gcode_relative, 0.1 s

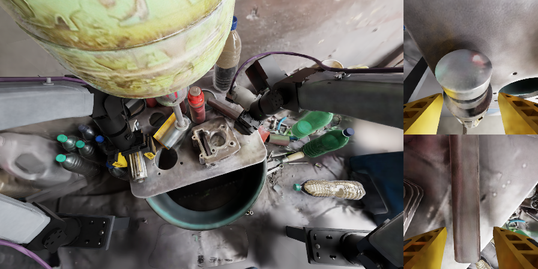R 345 -113 18, 18 27 -95, 83 -56 0, 56. L 200 215 22, -33 -12 -94, 35 -94 0, 67. Camera 71 -5 542, 38 5 -92, 5 -100 -4

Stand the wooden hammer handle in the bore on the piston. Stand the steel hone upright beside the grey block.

T1 G91 G1 X0.0 Y0.0 Z0.0 A0.0 B0.0 C0.0 S51.2
T2 G91 G1 X0.0 Y0.0 Z0.0 A0.0 B0.0 C0.0 S63.9
